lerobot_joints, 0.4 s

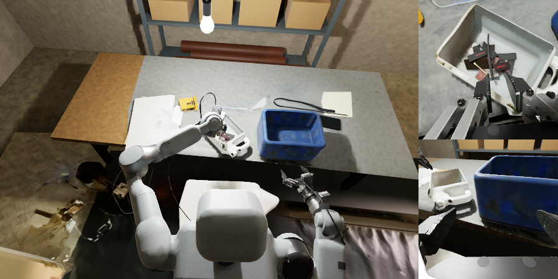R joints -101 63 72 133 42 -32 -25, 416 -327 199, 92 27 -30, 26 -96 -4, 100. L joints -24 -66 52 -83 -135 41 -65, 657 10 167, 49 -13 -86, -25 -97 1, 21. Camera -115 38 1240, 55 2 -84, 3 -100 -1
{"right_j1.pos": -101.3, "right_j2.pos": 62.7, "right_j3.pos": 71.7, "right_j4.pos": 132.9, "right_j5.pos": 41.7, "right_j6.pos": -31.6, "right_j7.pos": -25.4, "right_grip.pos": 100, "left_j1.pos": -23.9, "left_j2.pos": -65.6, "left_j3.pos": 52.3, "left_j4.pos": -83.2, "left_j5.pos": -135.3, "left_j6.pos": 40.8, "left_j7.pos": -64.5, "left_grip.pos": 20}

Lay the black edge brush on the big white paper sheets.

{"right_j1.pos": -101.3, "right_j2.pos": 62.7, "right_j3.pos": 71.7, "right_j4.pos": 132.9, "right_j5.pos": 41.7, "right_j6.pos": -31.6, "right_j7.pos": -25.4, "right_grip.pos": 100, "left_j1.pos": -26.8, "left_j2.pos": -75.7, "left_j3.pos": 58.8, "left_j4.pos": -65.5, "left_j5.pos": -144.8, "left_j6.pos": 40.9, "left_j7.pos": -66.1, "left_grip.pos": 20}
